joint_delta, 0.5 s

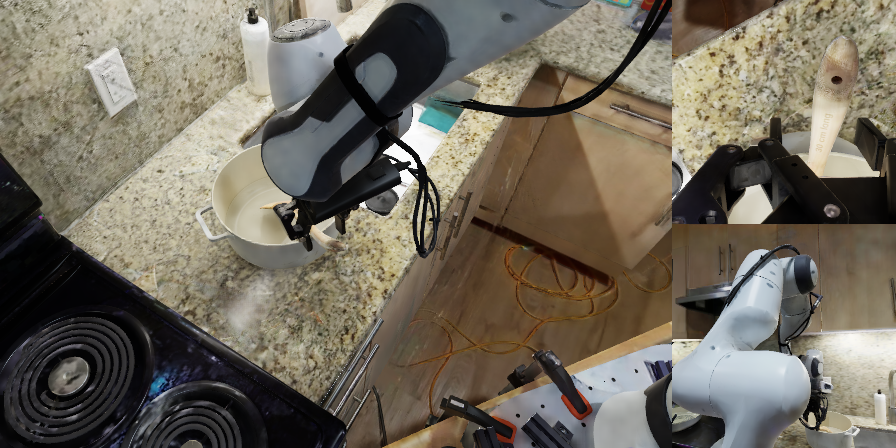R joints 31 24 -1 -126 5 143 17, 452 270 293, -13 -2 -99, -16 99 0, 54. Camera 22 424 939, 55 -22 -80, -38 -93 0

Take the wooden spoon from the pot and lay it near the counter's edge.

R501501500502497494504456
